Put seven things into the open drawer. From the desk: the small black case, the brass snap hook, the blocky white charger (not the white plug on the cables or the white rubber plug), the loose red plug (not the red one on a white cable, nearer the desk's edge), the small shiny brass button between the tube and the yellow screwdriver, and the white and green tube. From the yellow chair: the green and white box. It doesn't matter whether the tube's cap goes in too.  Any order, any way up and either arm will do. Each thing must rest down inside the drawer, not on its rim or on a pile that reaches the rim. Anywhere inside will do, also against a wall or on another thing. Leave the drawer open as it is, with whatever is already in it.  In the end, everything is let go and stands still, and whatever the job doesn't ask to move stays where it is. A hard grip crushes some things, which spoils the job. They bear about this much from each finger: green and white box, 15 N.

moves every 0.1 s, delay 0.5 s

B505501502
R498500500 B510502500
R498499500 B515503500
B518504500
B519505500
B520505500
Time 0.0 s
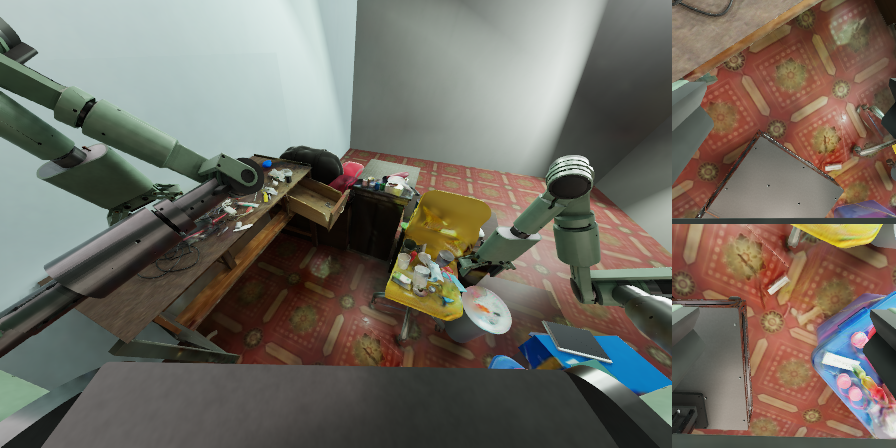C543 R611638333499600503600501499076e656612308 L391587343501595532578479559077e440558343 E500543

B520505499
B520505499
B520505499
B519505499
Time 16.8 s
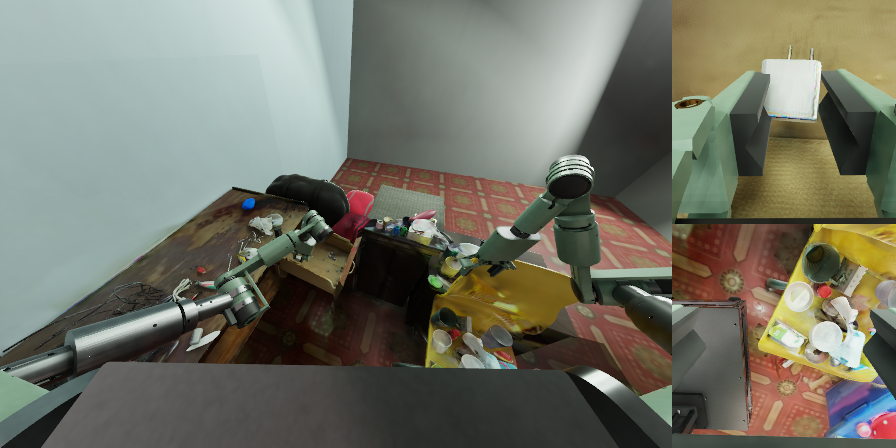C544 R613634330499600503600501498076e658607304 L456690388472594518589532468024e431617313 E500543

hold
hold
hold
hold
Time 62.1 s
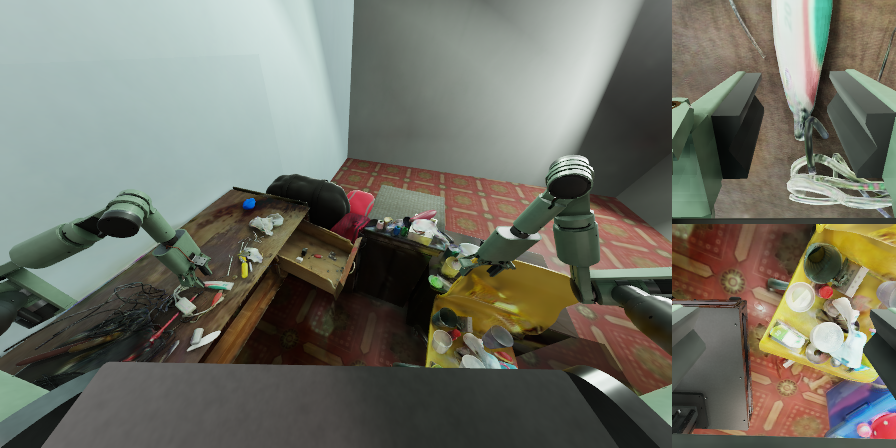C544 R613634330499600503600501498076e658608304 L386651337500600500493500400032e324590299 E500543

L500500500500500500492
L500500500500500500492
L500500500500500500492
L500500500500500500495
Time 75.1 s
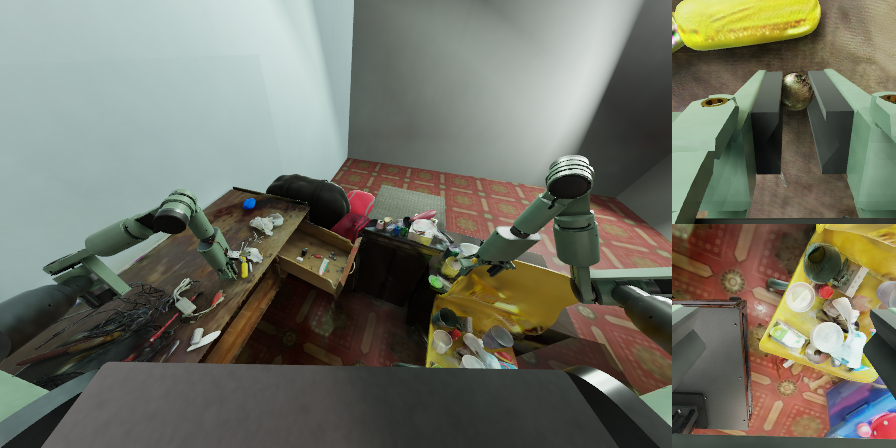C544 R613634330499600503600501498076e658608304 L407653343500600499521499402013e342597315 E500543

Le502504499
hold
hold
hold
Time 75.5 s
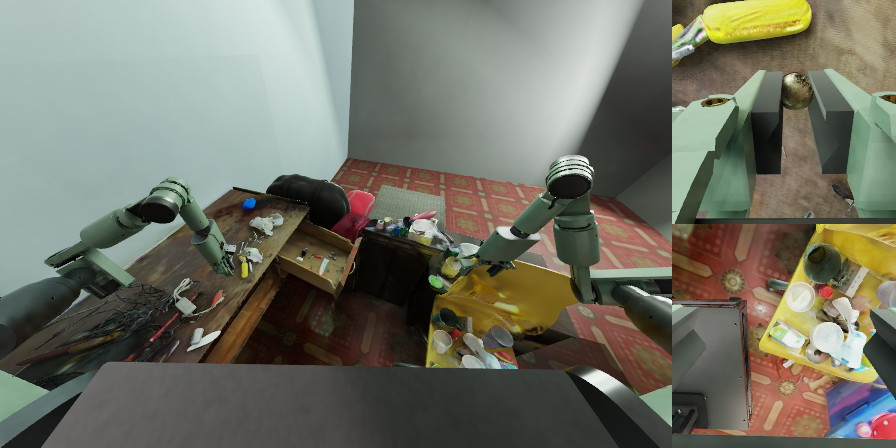C544 R613634330499600503600501498076e658608304 L407646343500600499521499402013e343594318 E500543

L507499507501498500500
L513499514502495500500
L523499525503491500500
L531498533503487500500
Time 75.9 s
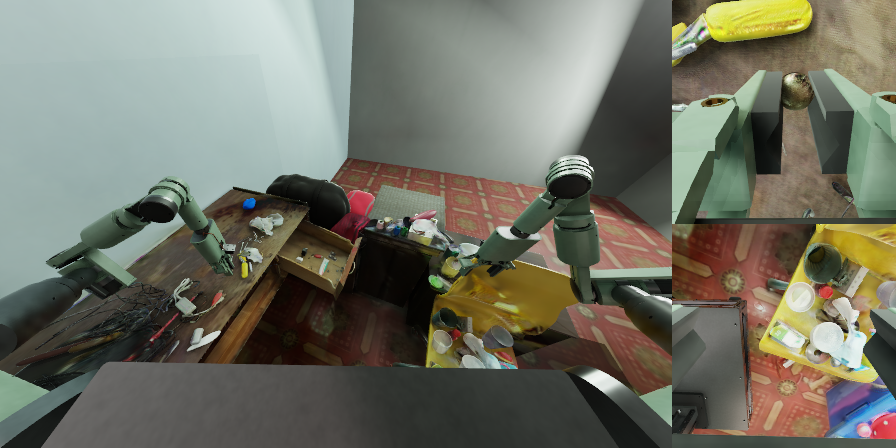C544 R613634330499600503600501498076e658608304 L407646343500600499522499402013e343594318 E500543

L535497536503487500500
L535497537504487500500
L536497537504486499500
L536497537504486500500
L537499536504487500500
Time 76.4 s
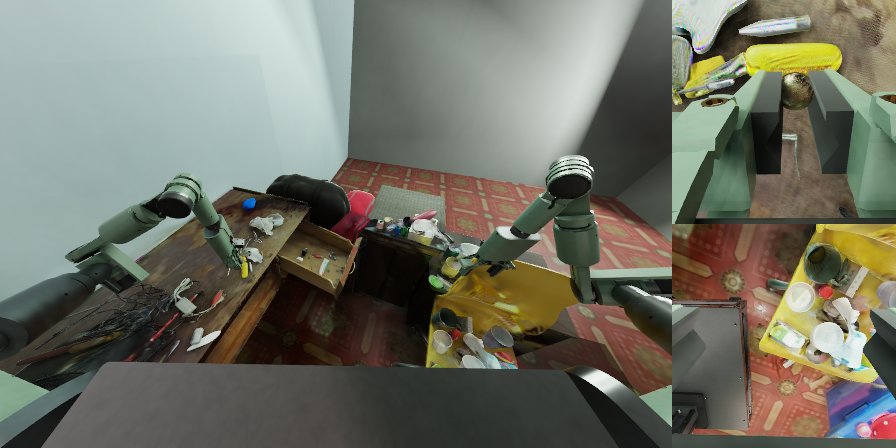C544 R613634330499600503600501498076e658608304 L414646351500600502533502405013e351595323 E500543

L538501535504487500500
L539508530504486500500
L540514526504487500500
L540522520503487500500
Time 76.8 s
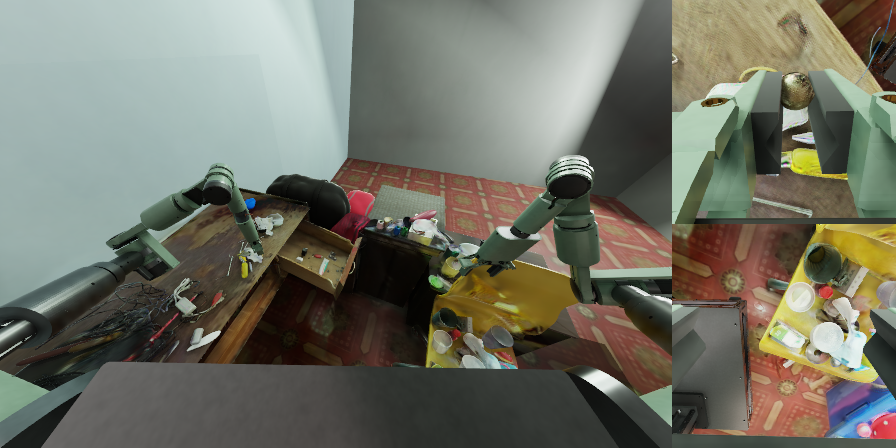C544 R613634330499600503600501498076e658608304 L430645367499600507553507415013e368594332 E500543

L539527514503486500500
L537533507504487500500e540516492
L536536502504487500500e538519489
L534539499503486500500
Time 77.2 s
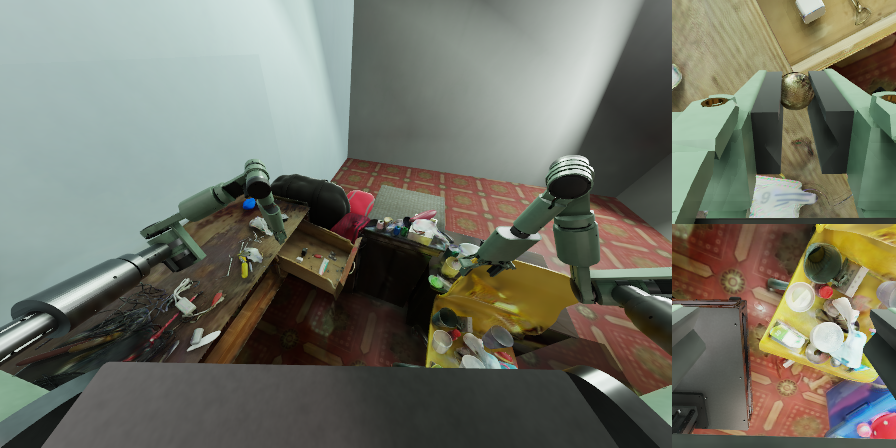C544 R613634330499600503600501498076e658608304 L446647381496599513570512429013e385592338 E500543

L533539499503486500500
L526541500503489500500
L520542501502492500500
L509543504501496500500
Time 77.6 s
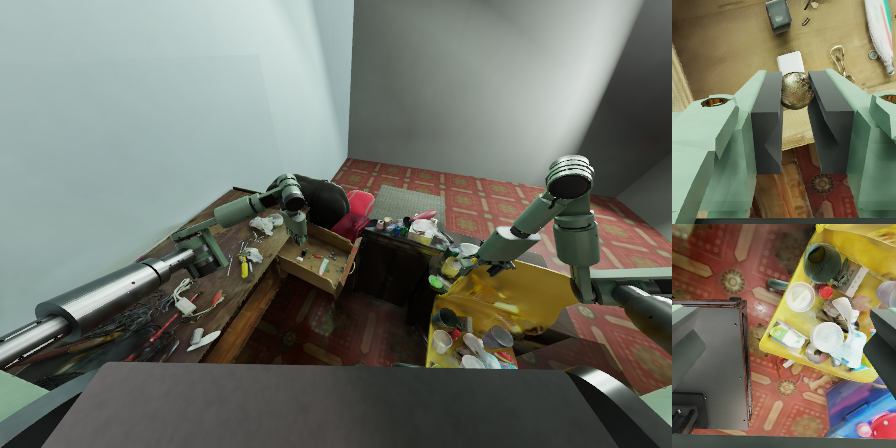C544 R613634330499600503600501498076e658608304 L463659386493598518583515447013e403596336 E500543

L501543507
L498539507
L498534506500500500495
L497526505500500500495
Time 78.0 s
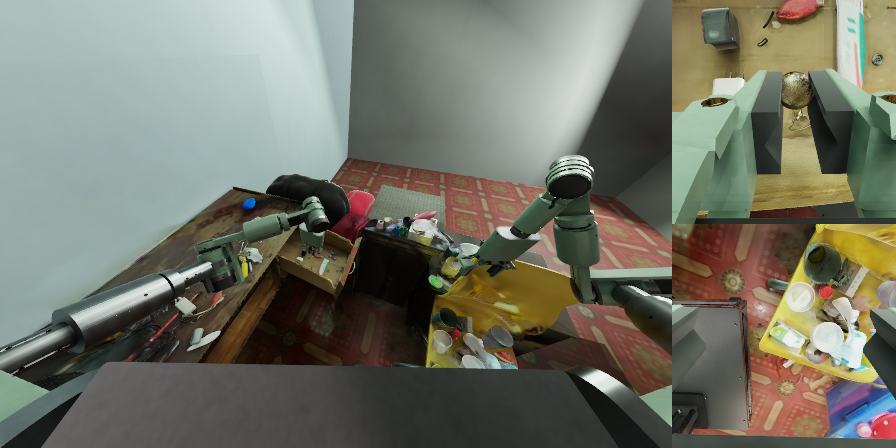C544 R613634330499600503600501498076e658608304 L475677387490597521592517465013e417602331 E500543

L500500500
L500500500
L499506502
L499503500
